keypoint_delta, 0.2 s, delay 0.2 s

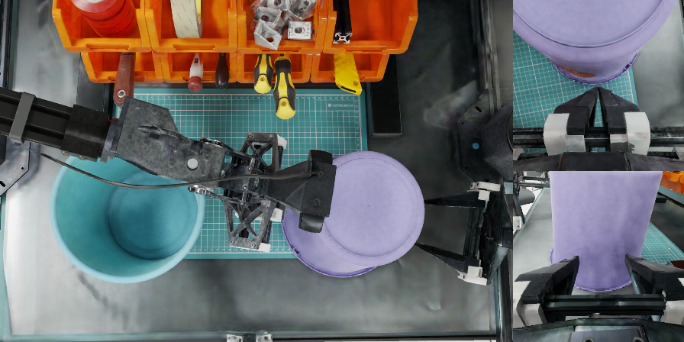R 280 697 45, -97 15 18, 16 -12 98, 60. L 51 657 72, 45 89 -9, -16 -1 -99, 0. Camera 782, 2 98 18, 100 -2 0

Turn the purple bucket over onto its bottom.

R489503502500496500499494500 L506517506501499502501499502
